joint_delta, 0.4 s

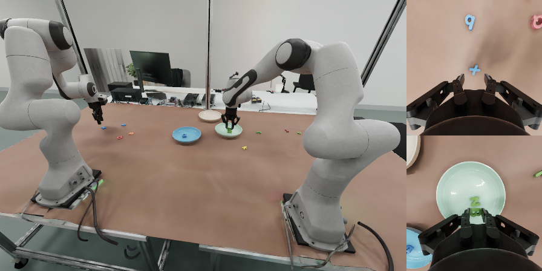R joints 16 41 16 -99 -16 138 10, 576 -194 62, 0 -1 -100, -27 -96 1, 29. L joints 21 25 4 -126 -3 150 48, 504 759 65, -1 0 -100, -92 -40 0, 52. Camera -470 -168 625, 84 13 -53, 16 -99 0

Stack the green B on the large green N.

R500522496531498492493471 L471537520505464528367499
